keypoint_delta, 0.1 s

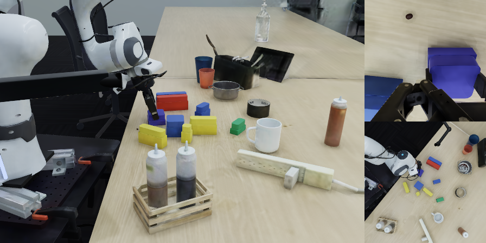R -99 521 1241, 28 96 5, -16 0 99, 57. Camera 554, 0 40 91, 100 0 0

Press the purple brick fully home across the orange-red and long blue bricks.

R499496499494499541507499461
